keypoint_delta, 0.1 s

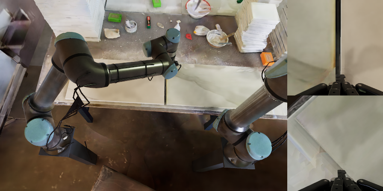R 765 1014 571, -1 100 1, -68 -2 73, 0. L 148 1019 671, -1 100 0, -100 -1 6, 2. Camera 1064, 1 90 43, 100 -1 0

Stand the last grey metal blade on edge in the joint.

R514503488505500494500500502 L500500500505500500496500500
